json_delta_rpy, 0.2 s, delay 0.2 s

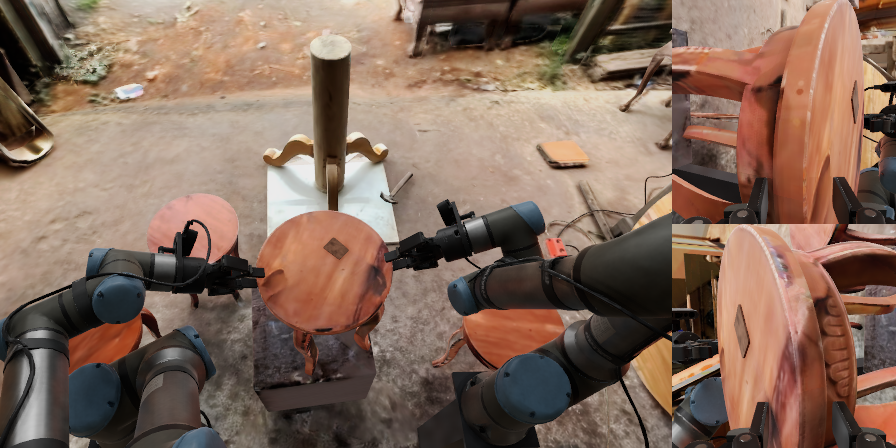R 288 -176 814, -7 89 -44, 3 -44 -90, 45. L 251 131 814, 15 -89 -44, 7 -43 90, 46. Camera -161 -12 1646, 55 -4 -83, -3 -100 3

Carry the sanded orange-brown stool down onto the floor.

{"right": {"position": {"x": 0.3, "y": 1.7, "z": -0.1}, "grip": 0.50}, "left": {"position": {"x": 0.6, "y": -1.3, "z": -0.8}, "grip": 0.51}}
